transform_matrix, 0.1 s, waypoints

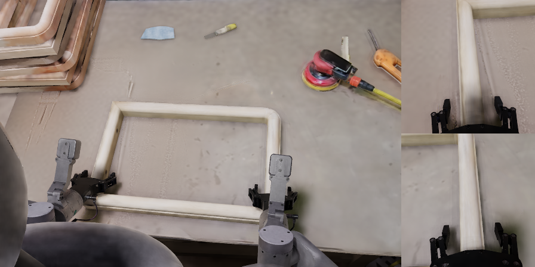R 315 -260 29, 72 -4 -69, -5 -100 1, 71. L 341 187 27, 72 -4 -70, -6 -100 0, 71. Camera 1 -202 876, 48 13 -87, 7 -99 -11
right matrix: 0.691 -0.050 0.722 0.315 -0.030 -0.999 -0.040 -0.260 0.723 0.006 -0.691 0.029; gripper: 0.071
left matrix: 0.694 -0.061 0.717 0.341 -0.041 -0.998 -0.045 0.187 0.719 0.002 -0.695 0.027; gripper: 0.071

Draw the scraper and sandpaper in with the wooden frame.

right matrix: 0.689 -0.042 0.723 0.315 -0.030 -0.999 -0.029 -0.259 0.724 -0.001 -0.690 0.028; gripper: 0.031
left matrix: 0.695 -0.053 0.717 0.342 -0.034 -0.999 -0.040 0.189 0.718 0.003 -0.696 0.026; gripper: 0.031
